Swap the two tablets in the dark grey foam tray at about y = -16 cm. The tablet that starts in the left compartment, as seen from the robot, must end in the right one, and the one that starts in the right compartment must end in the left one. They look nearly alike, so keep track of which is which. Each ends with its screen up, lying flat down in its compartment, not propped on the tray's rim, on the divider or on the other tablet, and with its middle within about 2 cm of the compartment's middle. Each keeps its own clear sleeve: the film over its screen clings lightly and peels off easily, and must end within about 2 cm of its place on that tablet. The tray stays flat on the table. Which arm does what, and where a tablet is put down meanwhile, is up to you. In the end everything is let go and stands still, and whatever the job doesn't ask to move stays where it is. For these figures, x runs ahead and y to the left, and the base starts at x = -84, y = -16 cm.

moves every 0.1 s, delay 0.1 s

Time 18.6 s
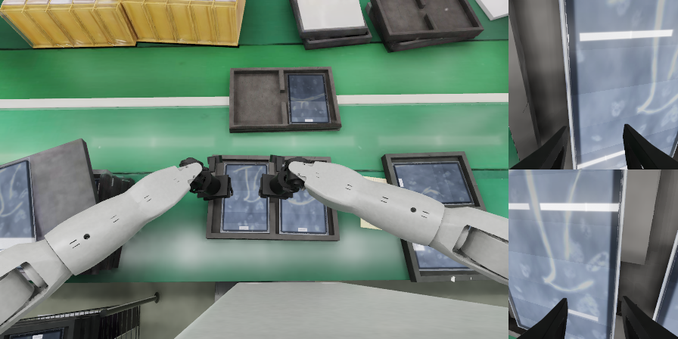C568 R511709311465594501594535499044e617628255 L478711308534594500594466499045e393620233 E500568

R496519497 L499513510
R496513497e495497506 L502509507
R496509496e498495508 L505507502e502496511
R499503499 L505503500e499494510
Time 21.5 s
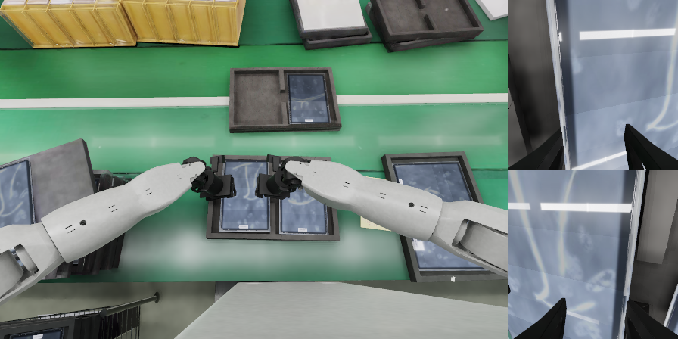C568 R508707311464593500593536499047e617626259 L480707310535594500594465500047e389614241 E500568

R462470492499498512500 L540472495498501487500
R463474493499498512500 L541476495498501487500
R463476493499499512500 L542479493498501486500
R463477492499499512500 L541479493498501487500
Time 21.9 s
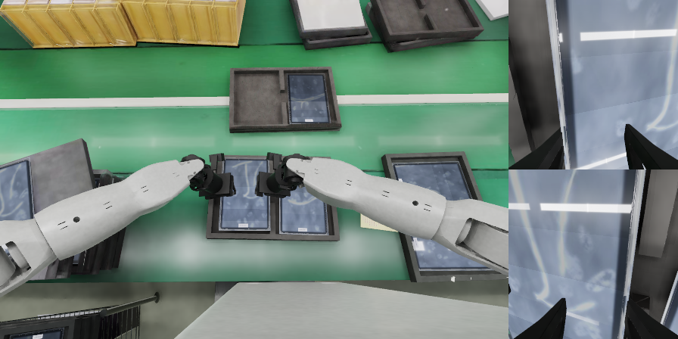C568 R508704311464593500593536499047e618625259 L480705310535594500594465500047e388611243 E500568

R463477492498498512500 L542479493498501487500
R463477492498498513500 L542479493498501486500
R463477492499499513500 L542479492498501486500
R463477492499499512500 L542479492498501487500
R463477493498498513500 L544478494498502486500
R462476495498498515500 L546478496498502485500
R464475505498499516500 L551477506498502484500
R467474515498499516500 L556476516498501483500
R473473530499499515500 L564474531498501483500
R476472541499499514500 L568473542498501483500
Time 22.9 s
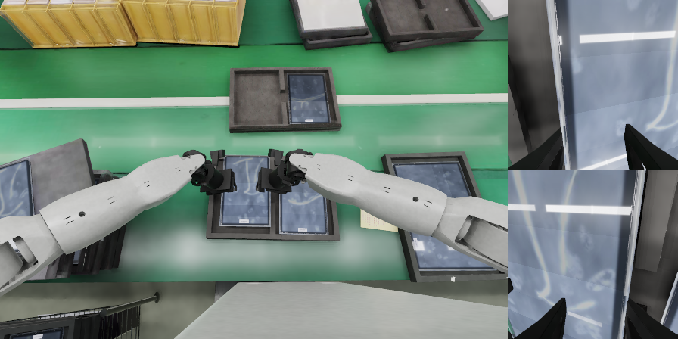C568 R509704316461592499592539499047e618624261 L481705315536593499593464500047e390613246 E500568

R478473548499499514500e482497519 L571473549499502483500
R477473551499499514500e478498520 L572472552499502483500
R475475549499499515500 L570473551499502484500e544503546
R474477547499498514500 L571474549499502485500e546499547
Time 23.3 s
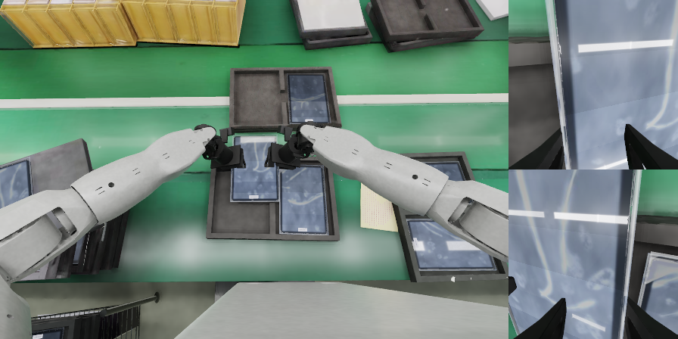C568 R516703337459591499591541499047e615622267 L488705336539592499592461501047e402616258 E500568

R474475549499498514500 L571471551499502485500
R474473552500499514500 L572469553499502485500
R473473552500499513500 L572470552500502485500
R473475551500499513500 L572472551500502485500
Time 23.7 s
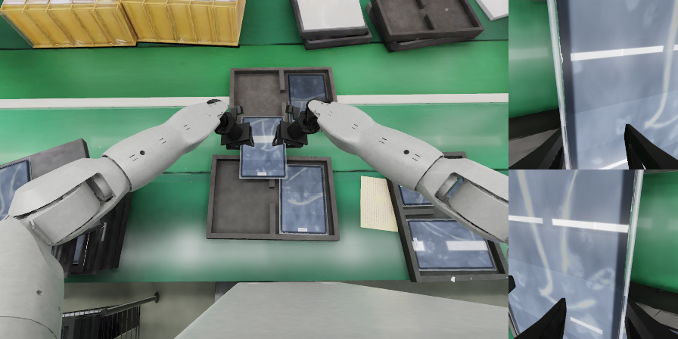C568 R524703358458591499591542499047e608618276 L496704357540592499592460501047e417615273 E500568

R470476543500498512500 L568474542499502486500e553484541
R468477535500498511500 L563474535499502488500e548480538
R462480521499498511500e478481526 L556475523500502489500
R459483511499498511500e483482522 L551477514500502489500
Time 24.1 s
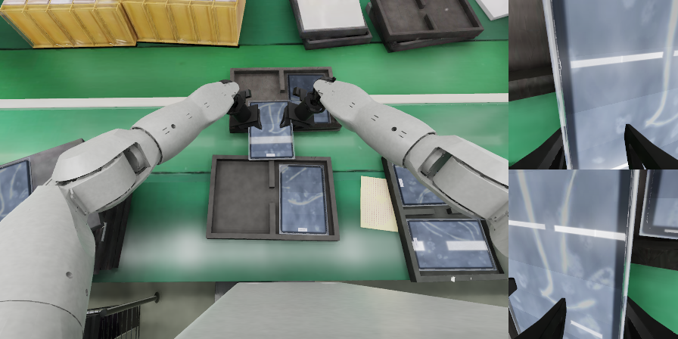C568 R530703374458591500591542499047e600614285 L502704373541591499591459500047e432612286 E500568

R460485505500498510500 L547486502499502490500
R459487502500499510500 L543494497499502491500e517492511
R463496497500499507500 L536497496500502494500e514491510
R467500497499499506500e486494509 L530496499500501495500
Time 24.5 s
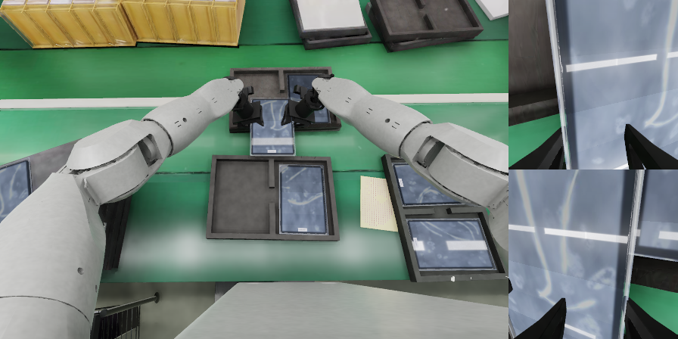C568 R531706377461592500592539499047e597610290 L503707376539592499592461499047e437610289 E500568

R469496498500499506500e489491510 L530491502500500494500
R472490501500499506500 L530490501500500494500
R472486502500499507500 L531487500500501493500
R471487499500499508500 L530486500500501492500e506492507
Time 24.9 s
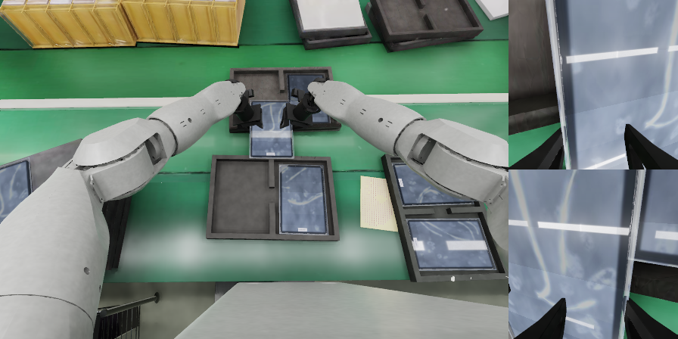C568 R531709377463593500593537500047e595609292 L503710376536593500593464500047e439609291 E500568

R470487498500499508500 L529486499500501492500e505492506
R470487498499499508500 L530483501500501492500
R470487498499499508500 L529484500499501492500
R470487499500500508500 L529485499499501492500
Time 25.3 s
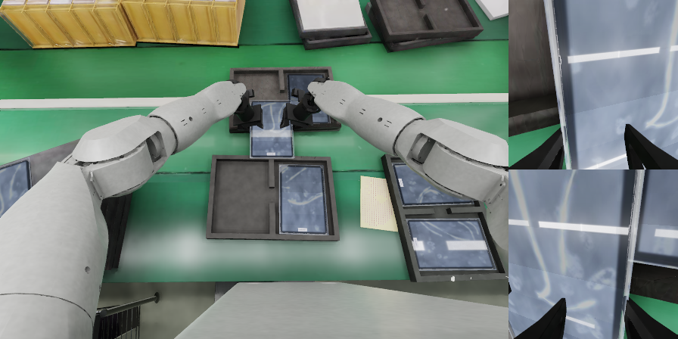C568 R531710377463593500593537500047e595609292 L503710376536593500593464499047e439608292 E500568

R470486499500500508500 L530485500500500492500
R470487498500499508500 L530485499500500493500
R470486498499499508500 L530485499500501493500
R470486498499499508500 L530485499499501492500
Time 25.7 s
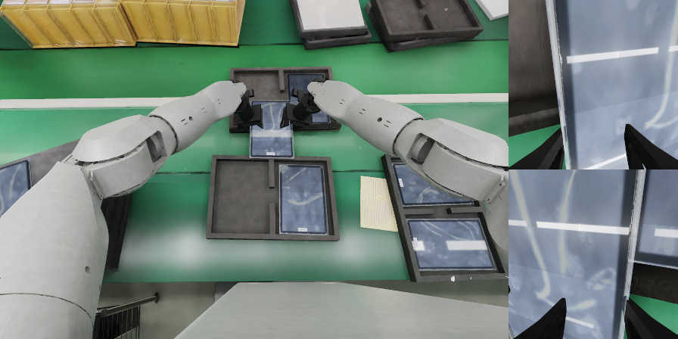C568 R531710377463593500593537500047e595609292 L503710376536593500593464500047e439608292 E500568

R470487498500499508500 L530485499499501492500
R471487499500499508500 L530485499500501492500
R471486498500499508500 L530485499500501492500
R471487498499499508500 L530485498500501492500
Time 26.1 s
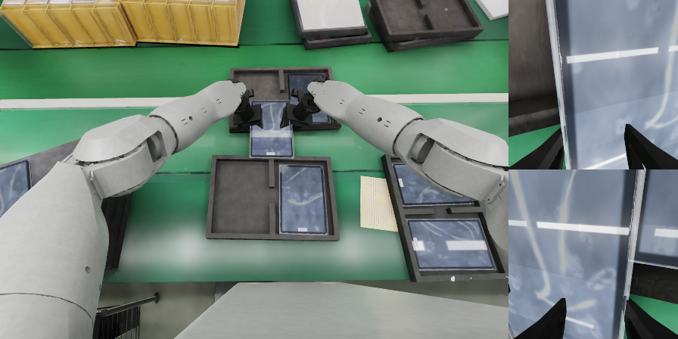C568 R531710377463593500593537500047e595609292 L503710376536593500593464500047e439608292 E500568

R477491499499500506500 L523490499500501494500
R483495500500500504500 L517494500500500497500
R493499501500500500500 L507499502500500501500
R503504502501500496500 L497502504500500504500
R505503502 L495500503
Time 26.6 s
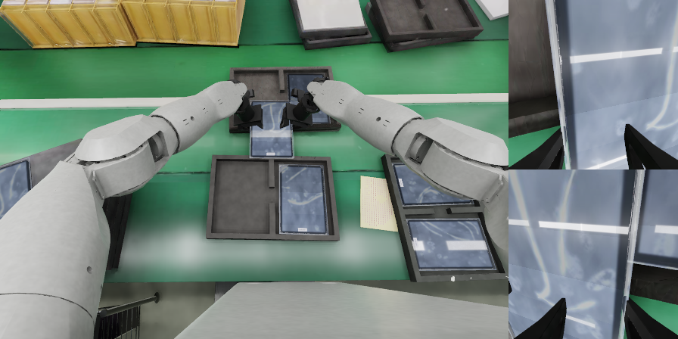C568 R531710377464593499593536499047e594609292 L503711376534594500594466500047e440608292 E500568

R507500500 L493498503
R506491500e512489504 L494491503
R506484500e516487504 L496483502
R505471504 L495473502
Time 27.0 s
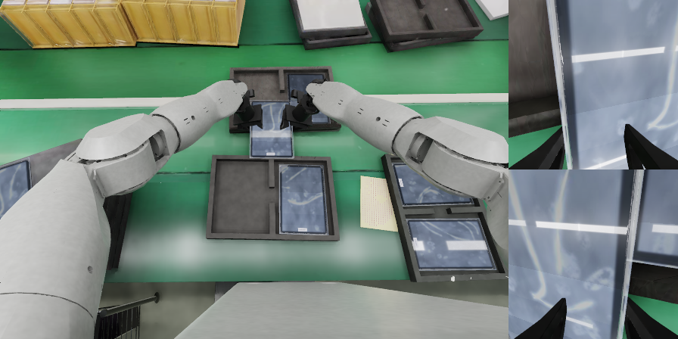C568 R531710376465594499594535500046e596607293 L502710376534594499594466499047e439607292 E500568

R503463506 L496466503
R504463498 L499463498
R507465490 L501463492
R514471476 L506470477
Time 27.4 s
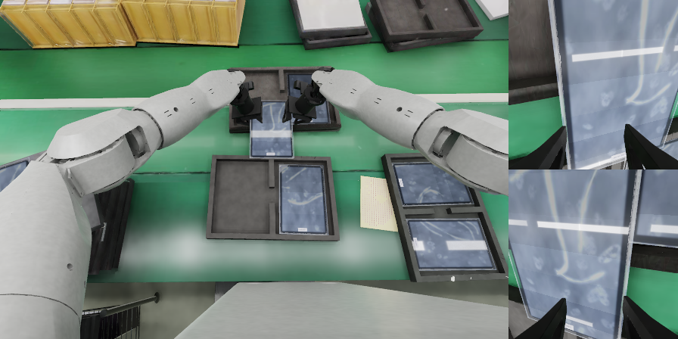C568 R532698376465594500594535500046e605603292 L502698375533594499594467499047e430604292 E500568

R520476466 L509476466
R527488454e551501465 L512487454
R530499446e549505459 L513498446
R531510438 L513505441e479517472
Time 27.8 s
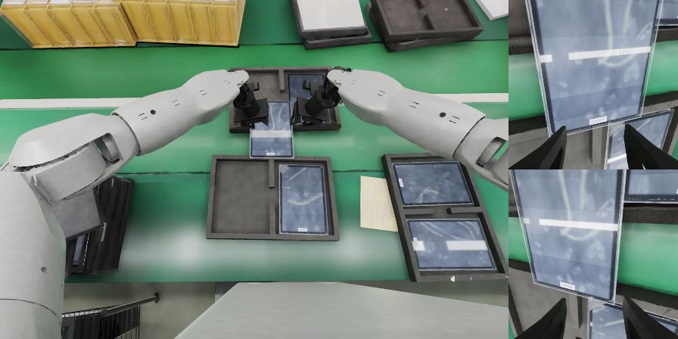C568 R538687365464593502593536501046e622600285 L507689363534594501594466499047e420603287 E500568

R532514434 L514507440e482519470
R531509439 L515508439
R530504443 L514507439
R530503444 L514504443
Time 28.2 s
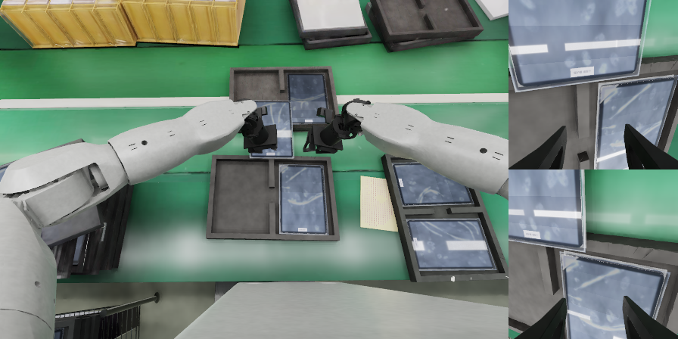C568 R549692341465594500594535500046e638601270 L514691341534594500594466500047e413609277 E500568

R529504444e534493456 L514504445
R528507444e529494456 L515506447e495516475
R526512441 L516507448e498517475
R517512449 L516511453
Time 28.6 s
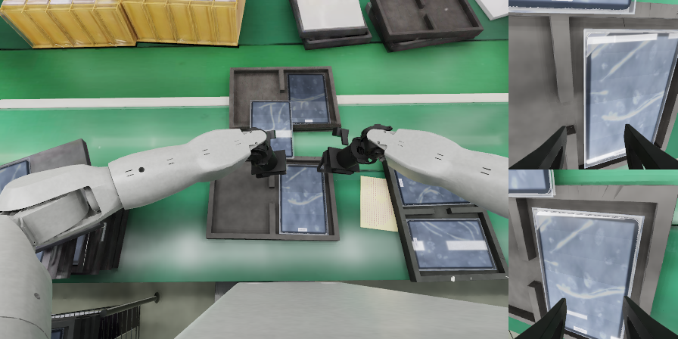C568 R559692323465594502594535501046e650598256 L520693322534594501594466499047e410614270 E500568

R512511463 L515511462
R501507480 L513507480
R493503492 L513503493
R492502496 L510500499
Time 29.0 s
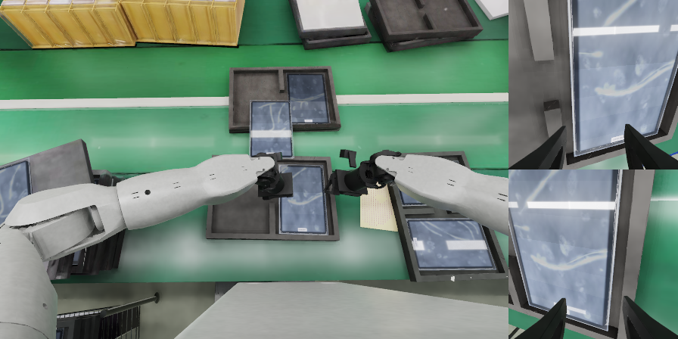C568 R563697310466594500594534499046e655596248 L525698308534594499594466500047e411619265 E500568

R493501498 L506501500
R496500499 L502500501
R498500498e498503496 Le500495504
R499500498e499503496 Le499495504
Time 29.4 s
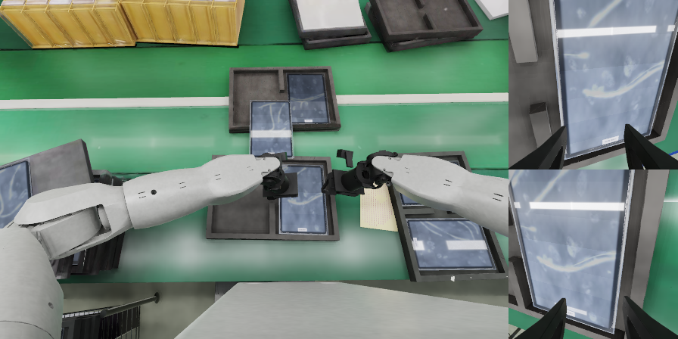C568 R561697311465594501594535500046e654597248 L528698308534594499594466499047e413620265 E500568

R499501496 L499499502
R499500497 L500498503
R499498500 L500498502
R499497501 L500498501
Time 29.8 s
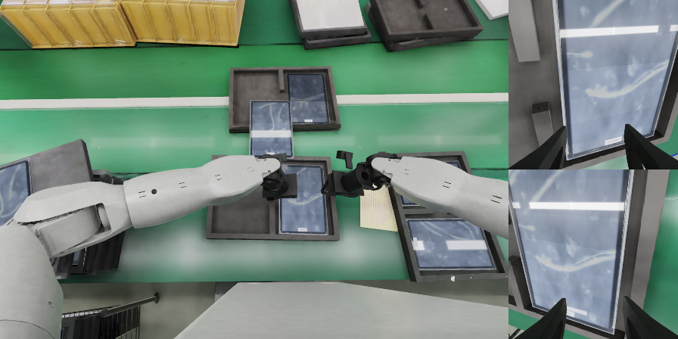C568 R561698310465594501594535500046e654598248 L528698307534594499594466499047e413619266 E500568

R500498501 L500498501
L500498501
hold
hold
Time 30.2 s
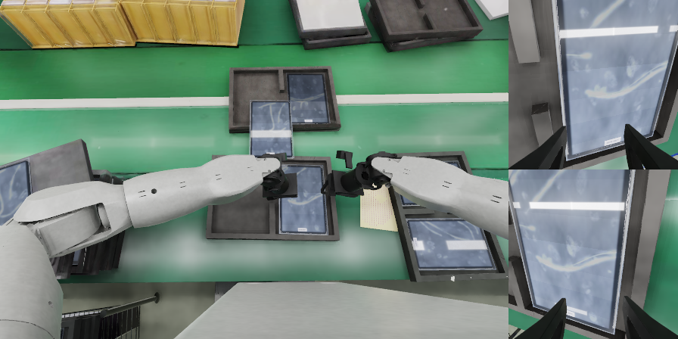C568 R561698310465594501594535500046e654598248 L528698308534594500594466499047e413619266 E500568

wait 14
R498501498500501500500 L500501502
R496504497499502501500 L500504503501500500500
R494511495499502501500 L499510505
R493516494500502500500 L500514505501502500500
R495521495 L501520501
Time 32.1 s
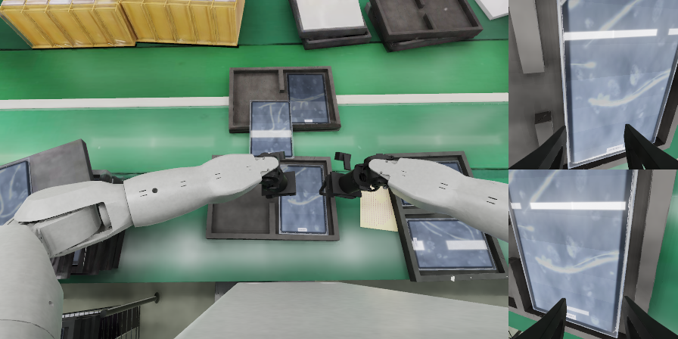C568 R560700310465594501594535498046e653600247 L527701310534594501594466500047e414619266 E500568

R496524495 L501522499
R498525497e489515496 L501523498
R499524499e489515496 L501524496
R496522496 L502522495
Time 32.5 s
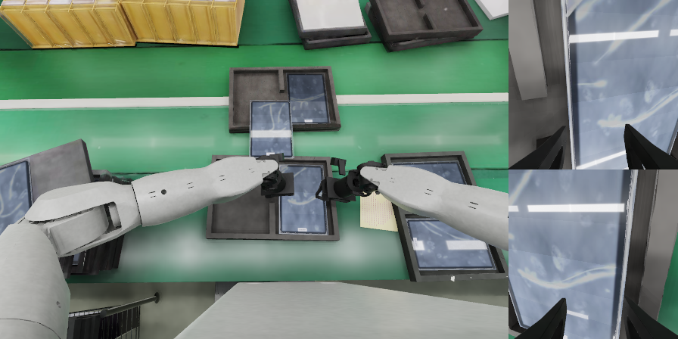C568 R559709309465594502594535498046e650604247 L527709312534594502594466498047e417621266 E500568

R495521494 L504520496
R495514498 L504513497
R497510499 L503509497
R499504500 L501504497
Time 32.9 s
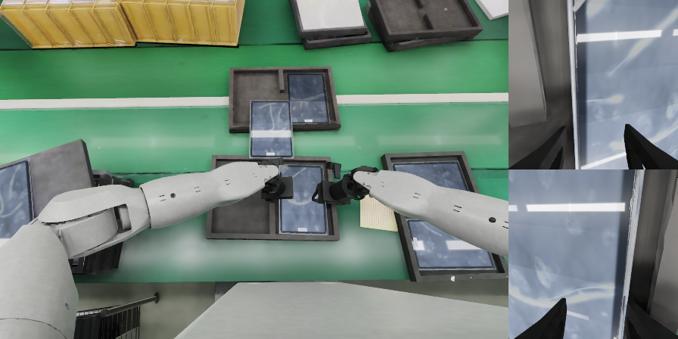C568 R557716309465594501594535498046e646608247 L527716312534594501594466498047e420623266 E500568

R500502500 L502501497
L502501497
R499502500 L502501497
L502501497
L502501496
R500502499 L502501497
L502501497
R499497500 L502497496
R499493500 L502493496
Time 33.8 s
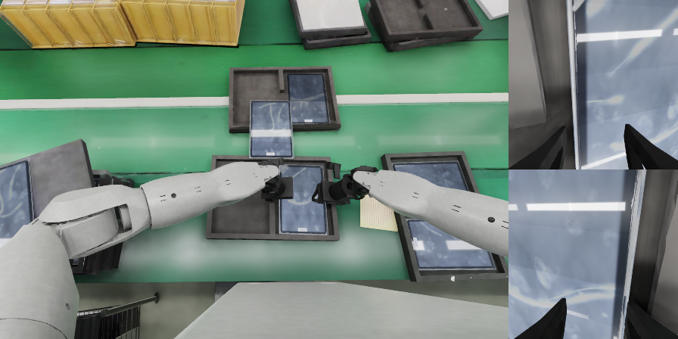C568 R557716309465594501594535498046e646609247 L527716312534594501594466498047e420623266 E500568

R496494499500501501500 L507494496
R492495500 L511496497
R487495499499501504500 L513497497499500498500
R485494498499500505500 L516494495499501495500
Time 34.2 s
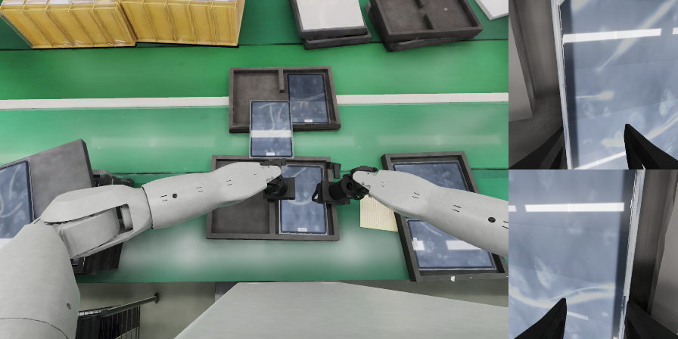C568 R557716309466594501594534497046e646609247 L529715311533594501594467498047e420624266 E500568

R477490497499500508500 L520490493498501492500
R469486497499500511500 L526486492498501490500
R463484497499499514500 L532483491498502489500e508507492
R457481497499499516500 L538480490498502487500e510509491
